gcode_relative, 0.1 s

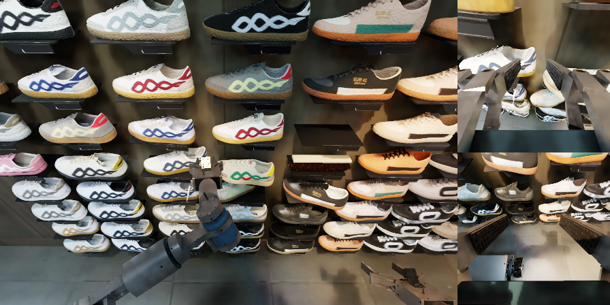R 350 -492 56, 73 0 -69, -1 -100 -1, 92. L 637 85 254, 89 13 -44, 14 -99 -1, 50. Base. Camera 51 -1 810, 75 0 -66, 0 -100 0

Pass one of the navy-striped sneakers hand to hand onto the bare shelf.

T2 G91 G1 X15.5 Y2.5 Z-1.7 A0.0 B0.2 C0.0 S49.6
